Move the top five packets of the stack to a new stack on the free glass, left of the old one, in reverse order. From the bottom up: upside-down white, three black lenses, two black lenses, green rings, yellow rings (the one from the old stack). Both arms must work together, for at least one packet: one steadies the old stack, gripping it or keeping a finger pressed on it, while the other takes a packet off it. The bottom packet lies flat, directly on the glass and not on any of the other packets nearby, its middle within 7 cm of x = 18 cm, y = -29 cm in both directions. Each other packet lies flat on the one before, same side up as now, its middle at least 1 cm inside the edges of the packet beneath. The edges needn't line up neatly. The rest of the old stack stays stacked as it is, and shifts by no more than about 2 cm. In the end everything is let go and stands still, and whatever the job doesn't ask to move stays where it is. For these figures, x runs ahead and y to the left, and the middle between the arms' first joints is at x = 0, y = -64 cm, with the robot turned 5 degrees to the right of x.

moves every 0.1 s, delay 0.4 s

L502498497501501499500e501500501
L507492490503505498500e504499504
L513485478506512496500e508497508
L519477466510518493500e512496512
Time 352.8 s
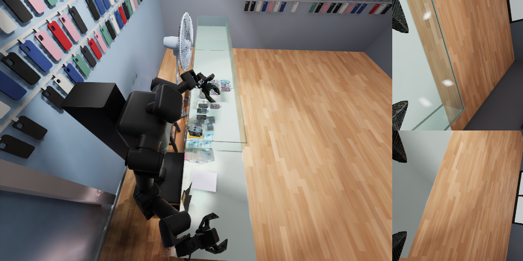C558 R541727243576560526534498406095e437718280 L552727463573559465457500410095e436712450

L520472455513522491500e514494515
L518469444515527489500e517492518
L512470434518531488500e519490520
L504474428520534488500e522487522
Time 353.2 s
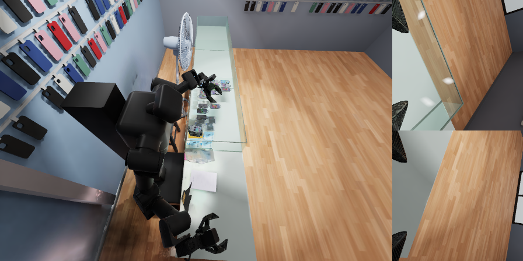C558 R541727243576560526534498406095e437718280 L555723458571558460447507415095e438712452

L493479424522538489500e524484524
L482487425524540489500e525482524
L471495429525541489500e524479523
L459505436525542490500e522477523
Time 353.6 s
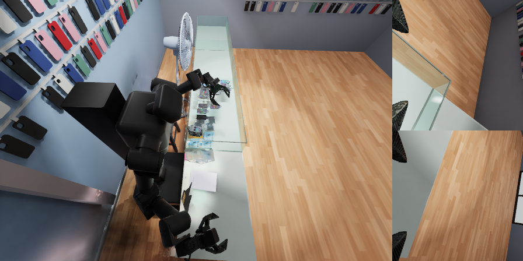C558 R541727243576560526534498406095e437718280 L561712435562558447423534447095e445708459

L451514448526542491500e521475522
L445522463526541492500e520473521
L442527477526541494500e518471520
L442530492526539495500e517471518
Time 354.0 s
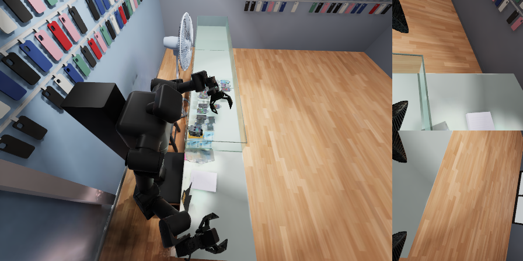C558 R541727243576560526534498406095e437718280 L552708406539570440417555510095e454700469

L444529504524537496500e514471516
L447528514523535497500e511471514
L453525522521532498500e510472513
L458521526519528499500e507474511
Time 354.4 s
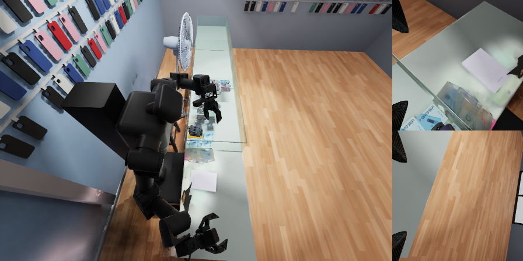C558 R541727243576560526534498406095e437718280 L530717392515588454448546572095e461689477

L465517528516524499500e505476509
L471512527514521500500e503479507
L478509524511517501500e503484505
L485506517508512500500e502488504
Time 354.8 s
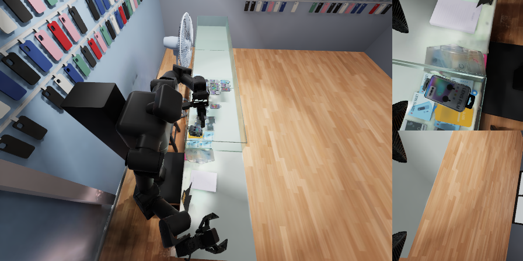C558 R541727243576560526534498406095e437718280 L509728399503598480492520598095e466678483

L492503511505507500500e501492502
L496501504502503500500e500497501
hold
hold
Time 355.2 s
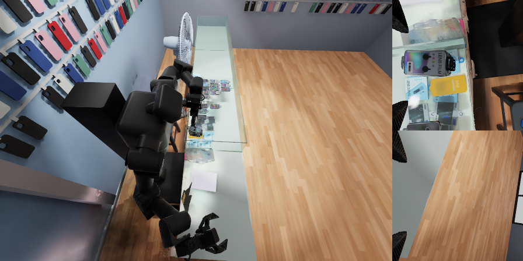C558 R541727243576560526534498406095e437718280 L499732409500600497519503598095e467671485

hold
hold
L501503499500499500481
L502507497500499500481
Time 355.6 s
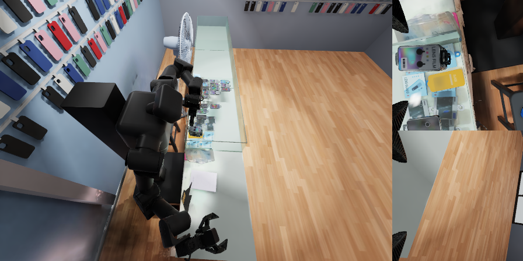C558 R541727243576560526534498406095e437718280 L497733410500600500523500597095e467670486

L502512493499499501484
L502515491499499501492e508508495
L503516491e509505496
L504516493
L502510494
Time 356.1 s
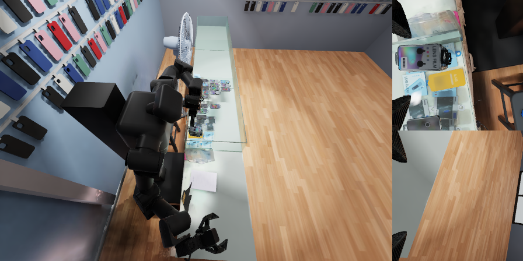C558 R541727243576560526534498406095e437718280 L498735410500600501522499598081e468672485

L500509495500499500500
L501510496e505499499
L499509496e506495501
L501507499
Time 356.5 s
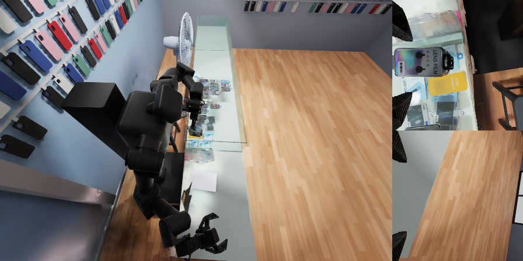C558 R541727243576560526534498406095e437718280 L499741407500600500521500598076e470676483

L501507499
L500507498499499501500
L499505498
L499505499
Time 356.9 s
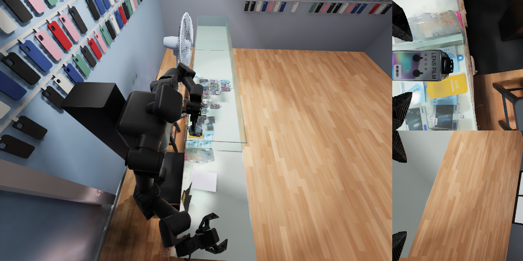C558 R541727243576560526534498406095e437718280 L500744406500600501520499598076e471676482

L498506498e504495501
L498506498e505494501
L500505501
L501503500
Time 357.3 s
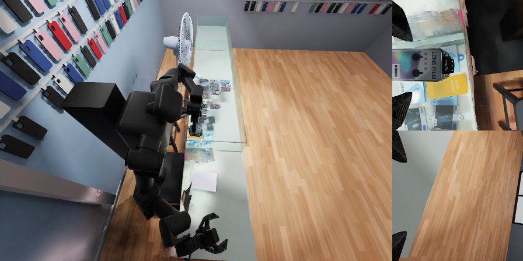C558 R541727243576560526534498406095e437718280 L500746406500600500519499598076e471677482

hold
hold
hold
hold
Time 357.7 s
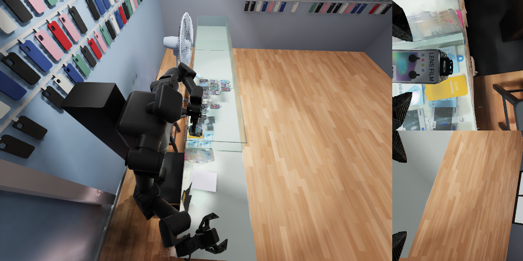C558 R541727243576560526534498406095e437718280 L500748405500600500519500598076e472675482

L499500499500500500472
L499500498500500500472
L499500499500500500477
L500500499500500500491
L500500500500500500494
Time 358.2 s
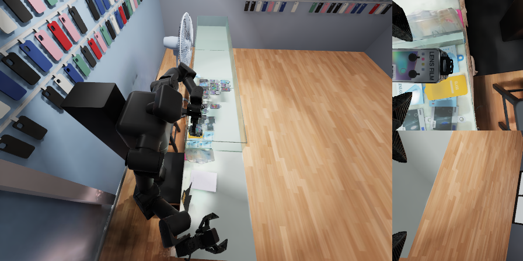C558 R541727243576560526534498406095e437718280 L500749406500600500519500598072e472676482

L500500500500500500494
L500497500500500500494
L500493500500500500504
L501488501
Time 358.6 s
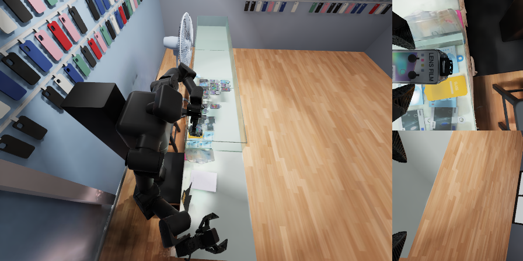C558 R541727243576560526534498406095e437718280 L500749405500600500520500598055e472676482

L503484503
L503490503e503488504
L503496502e503491502
hold
hold
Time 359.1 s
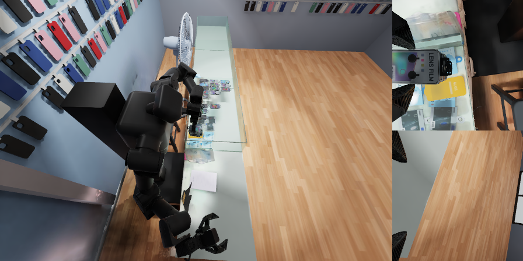C558 R541727243576560526534498406095e437718280 L499745405499600500520500598055e473675483

hold
hold
L497500511500502500500
L494500523500504500500
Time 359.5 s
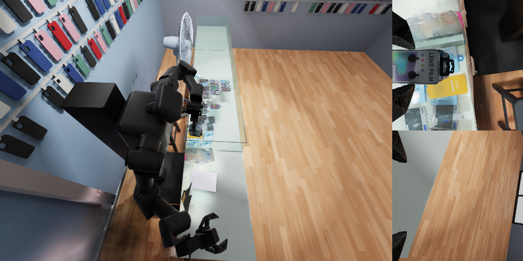C558 R541727243576560526534498406095e437718280 L500744406500600500520500598055e473671484

L494500534501504499500
L493500537501503500500
L492500537502503500500
L492502537502503500500
L491504537501503500500
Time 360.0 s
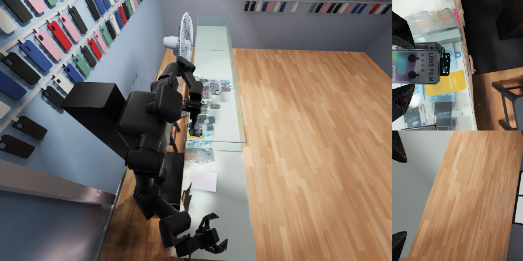C558 R541727243576560526534498406095e437718280 L498744412500600499524501597055e469661487

L490505536501503500500
L492515530502504501500
L493525524502504501500
L494526512500504501500
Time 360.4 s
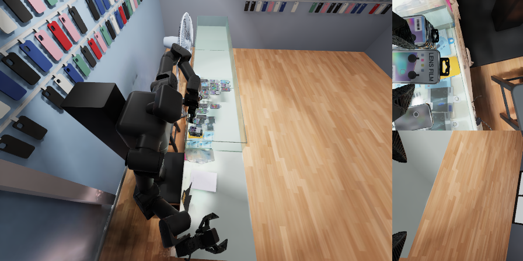C558 R541727243576560526534498406095e437718280 L496744424500600499528501596055e463644489

L495522504500504501500
L497520500500505501500
L497519499500505501500
L497512499
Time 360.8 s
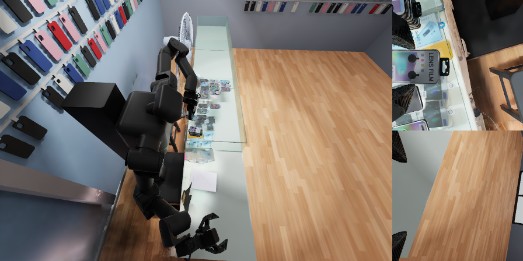C558 R541727243576560526534498406095e437718280 L494751435501600501533499594055e460637489

L497510499499503501500
L499512500500504501500
L498510500
L499508500
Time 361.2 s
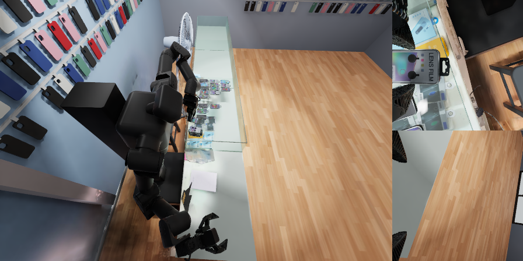C558 R541727243576560526534498406095e437718280 L493759436501600501539499592055e462643490

L499508501
L498508500
L498506499
L499505499
